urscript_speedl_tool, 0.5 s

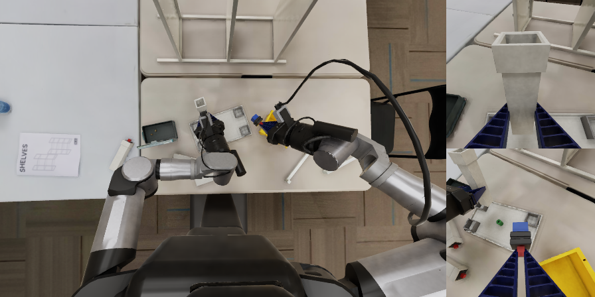R 184 657 112, -55 73 40, 72 19 66, 11. L -51 723 161, -29 51 81, 94 -1 34, 34. Camera 849, 4 100 2, 100 -4 0

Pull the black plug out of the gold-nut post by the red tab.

speedl(in_tool([0.000, 0.000, 0.000, 0.00, 0.00, 0.00]), a=5) # right
rq_move(255) # right
speedl(in_tool([-0.030, -0.097, -0.013, -0.02, 0.62, -0.01]), a=5) # left
rq_move(255) # left
